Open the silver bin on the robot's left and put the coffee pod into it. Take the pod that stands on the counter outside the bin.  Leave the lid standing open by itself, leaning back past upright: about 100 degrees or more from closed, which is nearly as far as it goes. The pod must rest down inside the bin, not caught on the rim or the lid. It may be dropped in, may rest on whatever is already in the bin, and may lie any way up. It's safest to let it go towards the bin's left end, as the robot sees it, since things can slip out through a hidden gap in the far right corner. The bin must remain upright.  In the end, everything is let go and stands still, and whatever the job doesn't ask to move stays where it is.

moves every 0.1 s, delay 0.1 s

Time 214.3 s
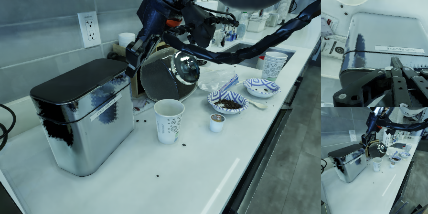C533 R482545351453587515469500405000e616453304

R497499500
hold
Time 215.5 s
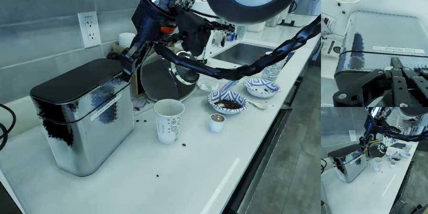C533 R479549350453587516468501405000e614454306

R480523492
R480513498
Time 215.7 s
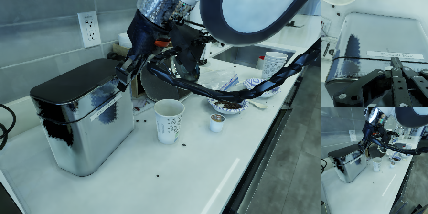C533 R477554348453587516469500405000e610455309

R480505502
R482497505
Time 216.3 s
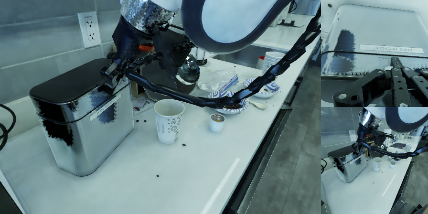C533 R470555348452586515469499405000e606458312

R498477502
R496471503
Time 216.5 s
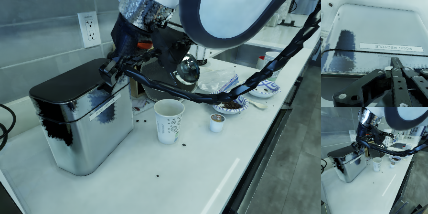C533 R469553349452587516469500405000e606458312

R494466503
R490460505500500501500
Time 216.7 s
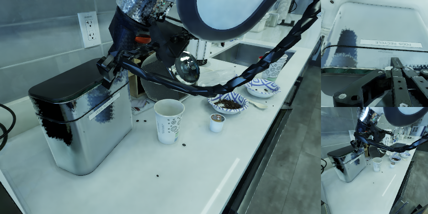C533 R468550349452586516468500405000e606458312

R487458505501500502500
R478458509502501505500
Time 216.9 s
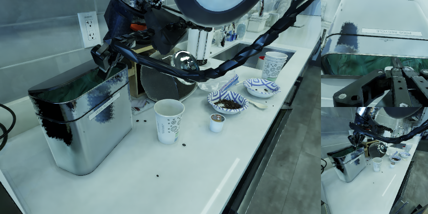C533 R465543351450585517467500406000e606457311

R470460512503502507500
R461471517504504510500
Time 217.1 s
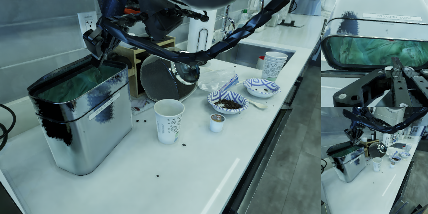C533 R462536352447583519467500406000e606458312

R452482521504505511500
R447495523504505512500
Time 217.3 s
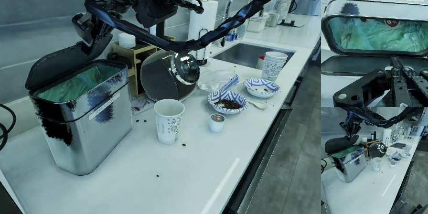C533 R456531355443579523464501407000e604459313

R445504523504505512500
R453507520504504510500
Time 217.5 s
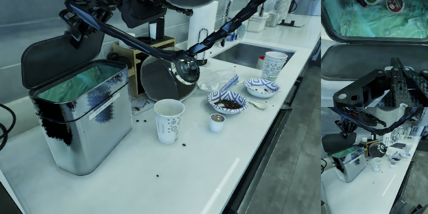C533 R449531358439575526461500408000e599462315

R461506516503503508500
R474502510502502505500
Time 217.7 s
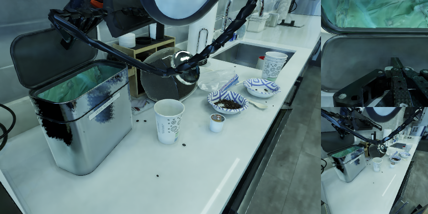C533 R443533361436571528460500408000e594465317

R485499506502501502500
R492497503
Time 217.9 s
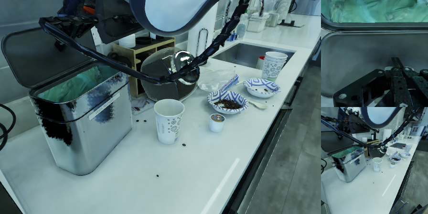C533 R441533361435570528459499409000e592466318

R497496502
R499498502
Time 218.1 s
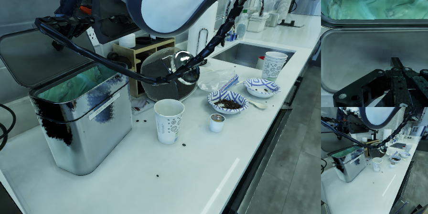C533 R439533362434570529459499409000e591467318

hold
hold
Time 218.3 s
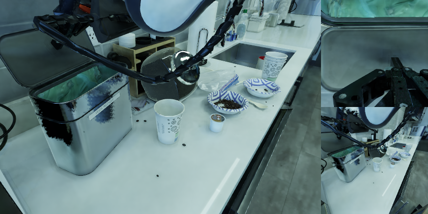C533 R439532362434569529459500409000e591467318

hold
hold
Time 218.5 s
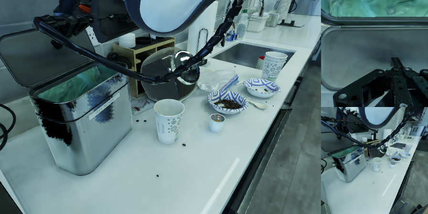C533 R439532362434569530459500409000e591467318

hold
hold
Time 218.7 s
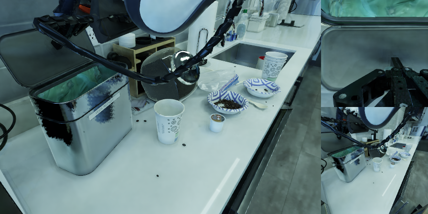C533 R439532362434569530459500409000e591467317

R511501500500498498500
R522502500500495496500
R545503500499490493500
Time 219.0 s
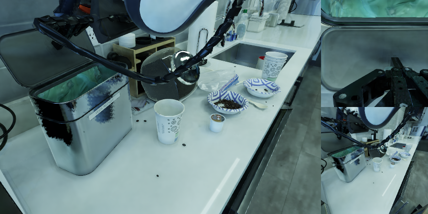C533 R440533362435570530459501409000e591467318

R568504500499486489500
R590504501500482486540
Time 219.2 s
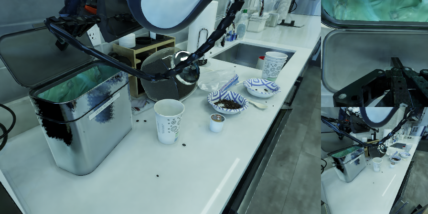C533 R445534364436572524465500406000e595465319

R603503500501480485540
R610504500502478484540
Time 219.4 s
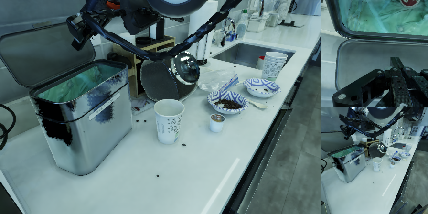C533 R453534366438576519471501404007e600462319

R613506500503478483540
R612507501503478483540
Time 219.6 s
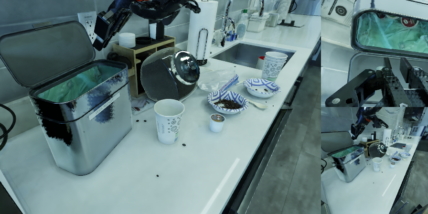C533 R470534368443582511484502401031e610457314

R610507503503478484540
R608507504503478485540
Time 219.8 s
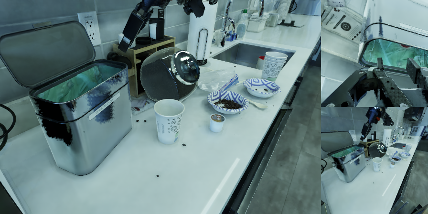C533 R485535369450586505495503400051e617454308

R606506506503479486537
R604508507502479486527
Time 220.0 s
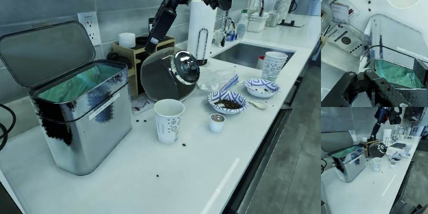C533 R499536371457590500507504400070e622452303

R602510506501479487518
R598518505501479487508
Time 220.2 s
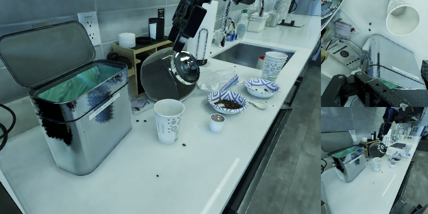C533 R514537373464593496517503401088e625451299

R595526505501478487500
R587541504501483490500
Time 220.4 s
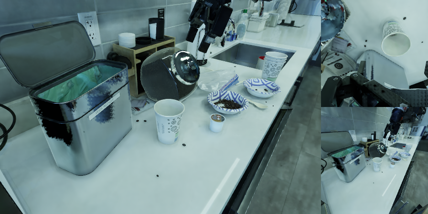C533 R527540375471595492527500404087e628451297

R579553503502488494500
R561569499502492497500
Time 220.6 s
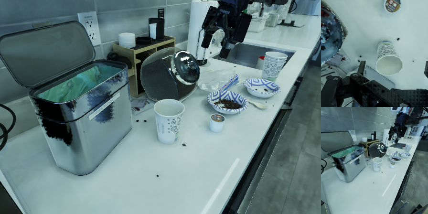C533 R538546377476597490533498406087e630451296

R547579497503495499500
R526581494503497500500
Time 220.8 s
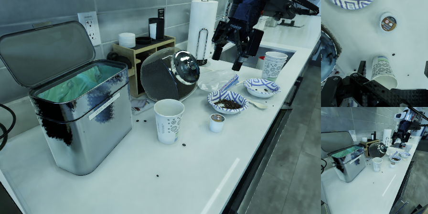C533 R546557377478597489536497407087e630451297

R511579493503498501500
R500563494502499502500
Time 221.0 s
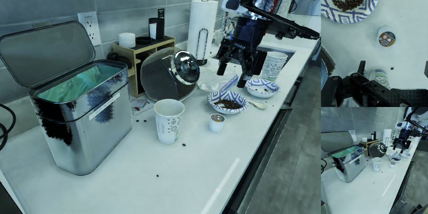C533 R549566376479597490536498407087e629451298

R494548495502499503500
R494527498502499503500
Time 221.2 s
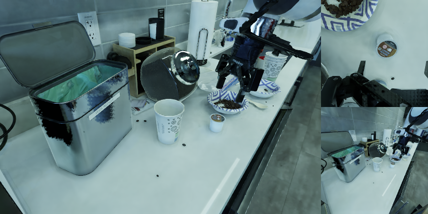C533 R549578375480597490536498407087e626451303

R496513500502499503500
R498504500502499503500
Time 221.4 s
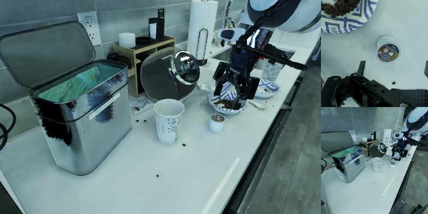C533 R549581375480597489536497407087e625452306

R499500500502499503500
R499499500502499503500
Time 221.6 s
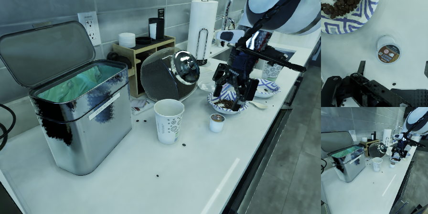C533 R548581375480597489537497407087e625452306

R499499500502499503500
hold
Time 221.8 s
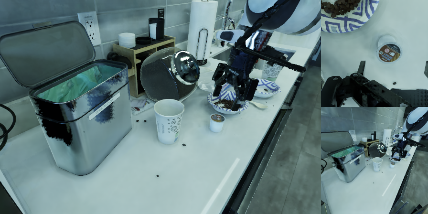C533 R548581375478597490537498407087e625452306

R503500499
R504500499
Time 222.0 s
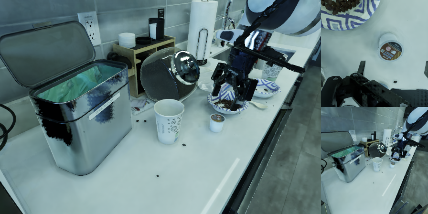C533 R547581375477597490537499407087e625452306

R505499499
R503498500
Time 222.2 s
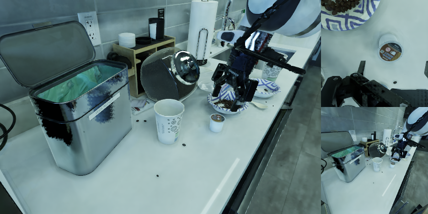C533 R548581375477597490538500407087e625452306

R502498500
hold
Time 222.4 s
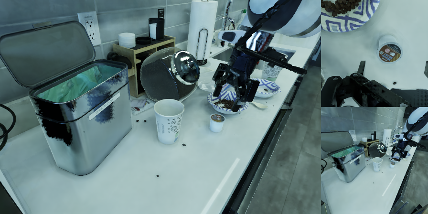C533 R548581375477597491537500407087e625452305

hold
hold
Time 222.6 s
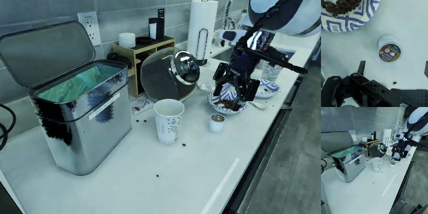C533 R548581375477597491537500407087e625451305

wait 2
R498509499
R496516498
R493527498
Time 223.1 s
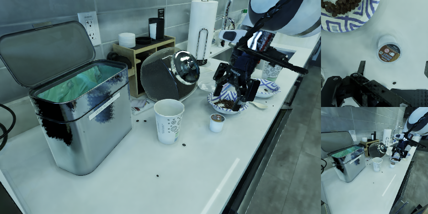C533 R549581375477597491537500407087e625452305

R491535498
R489539498
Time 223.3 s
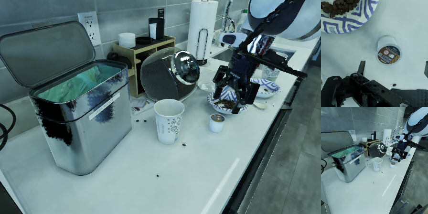C533 R548585374477597492537501407087e624452307

R488540498
R488535499
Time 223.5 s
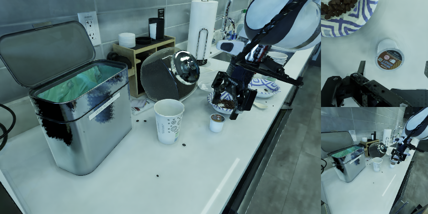C533 R548589374477597492537501407087e622453310

R488530499
R490521500499500500495
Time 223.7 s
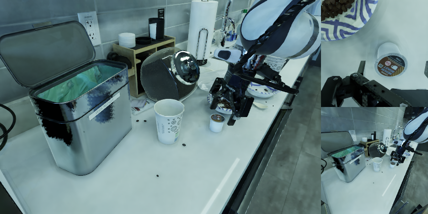C533 R547594373478597491537500407087e620454314

R491513501500500500495
R491507502500500500460
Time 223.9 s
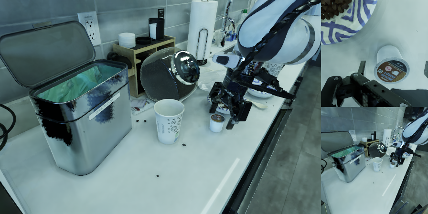C533 R547597373478597491537500407082e619454315

R491504502500500500460
R491503502500500500460
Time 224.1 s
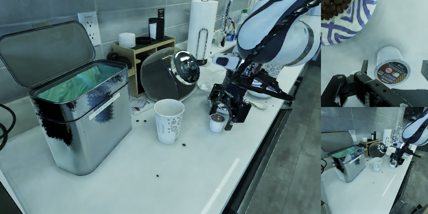C533 R547597373478597491537500407069e618455316

R492503502500500500460
R493504502499500500460
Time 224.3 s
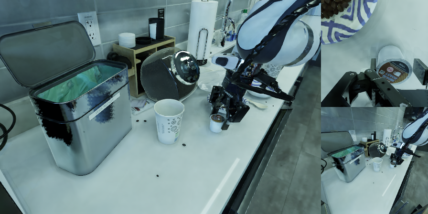C533 R546597373478597491537500407055e618455316

R495504502499500500460
R498504502499501500460
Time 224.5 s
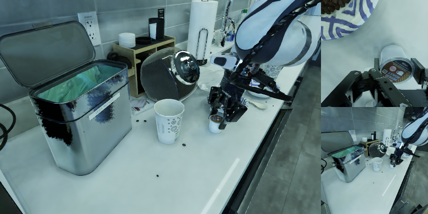C533 R544597373477597491538501407050e618455317

R500504501499501499460
R502504499
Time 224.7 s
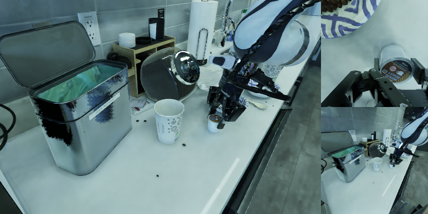C533 R544597374477597491537501407050e618455317

R503504498
R503504498
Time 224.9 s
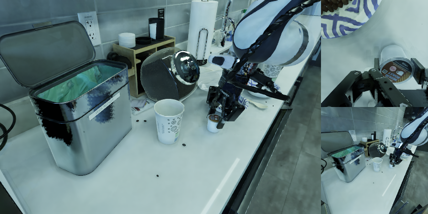C533 R544597374477597491537501407050e617455317

R503504498
R503504498
R504504498
R505494499
R507485500
R505464499500501500490
R501443498500502501490
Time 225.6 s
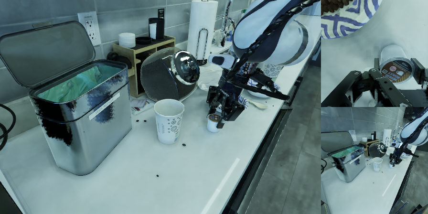C533 R544596374477597491536500407050e618455317

R491423494500507503490
R483411490500510505490
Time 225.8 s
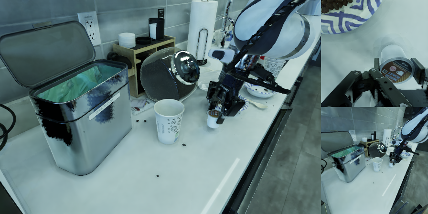C533 R542588375475597491534500406050e620453312

R475408485500513507490
R470411481500514508490
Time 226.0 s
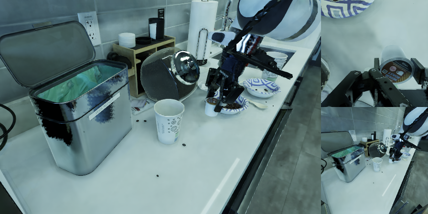C533 R538575375472596493528502404050e624452305

R463417478500515508490
R459423477499515508490
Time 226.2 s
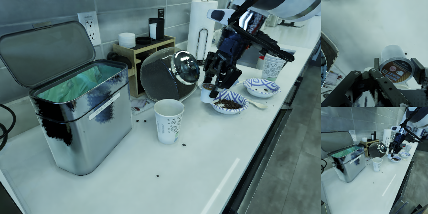C533 R532563373467594497521504402050e627451299

R452431475499515508490
R446437475498515508490
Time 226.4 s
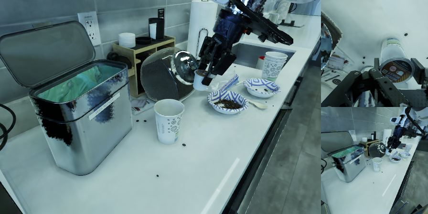C533 R526555371464593499515505401050e629451296

R440447474498515508490
R435455474498515507490
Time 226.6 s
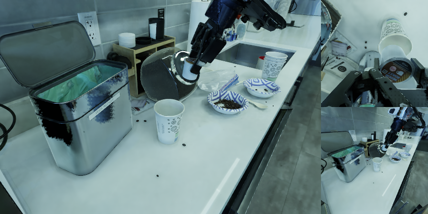C533 R517546368460592501507505400050e629451293

R429466475499516507490
R424476477500516507490
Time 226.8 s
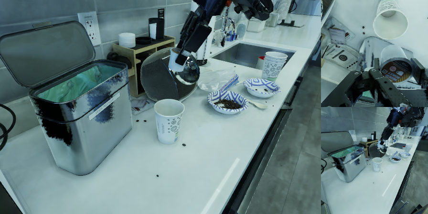C533 R505538362456589505497504400050e627451293

R420487478500515508490
R417495479499515508490
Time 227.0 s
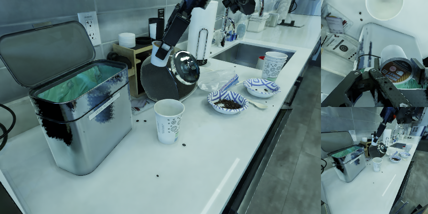C533 R493535358453588509489505401050e624451296

R416498481498515508490
R414499481498515509490
